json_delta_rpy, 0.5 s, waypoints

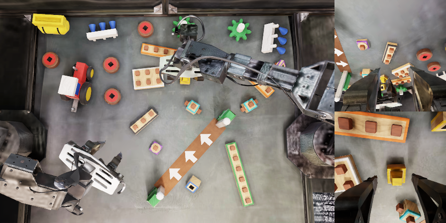R 206 -57 32, 0 1 -100, -5 -100 -1, 53. L -20 142 146, 33 -20 -92, 54 84 1, 45. Camera -6 -8 861, 12 1 -99, 0 -100 -1

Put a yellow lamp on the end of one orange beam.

{"right": {"position": {"x": 0.0, "y": -4.0, "z": -15.4}, "rotation": {"roll": -0.3, "pitch": 0.2, "yaw": -0.6}, "grip": 0.83}, "left": {"position": {"x": -0.4, "y": 1.3, "z": 3.0}, "rotation": {"roll": -0.2, "pitch": 0.0, "yaw": -0.2}}}
